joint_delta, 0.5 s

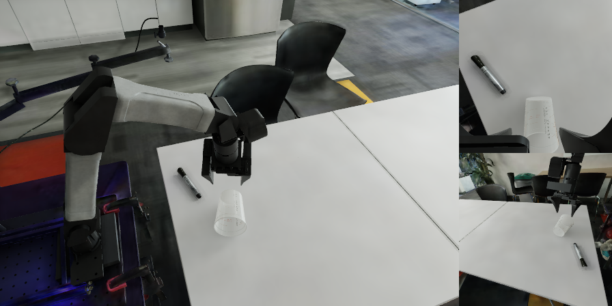R joints 2 110 85 -54 -17 -64, 381 26 147, 15 29 -94, 92 -39 3, 74. Camera 211 -426 773, 25 64 -73, 94 -34 2

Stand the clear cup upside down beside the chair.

R631765826264757614499
